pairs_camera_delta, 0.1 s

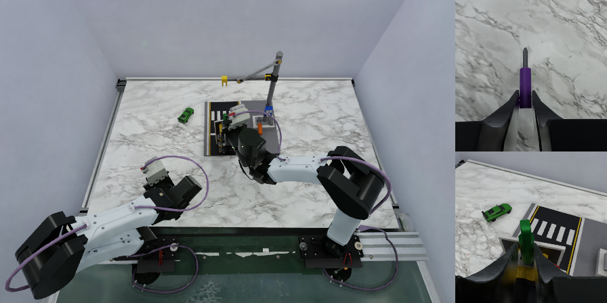R -7 -102 822, -40 -78 49, 92 -36 18, 15. L -242 105 834, -53 -47 71, 82 -51 27, 12. Camera 840, 0 -49 -87

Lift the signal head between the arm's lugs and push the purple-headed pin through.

R: position x=-1 y=-5 z=-5 rotation rx=+1.0 ry=-0.8 rz=+0.6 grip=-15 | L: position x=-2 y=-4 z=-4 rotation rx=+1.3 ry=-1.3 rz=+0.3 grip=-12
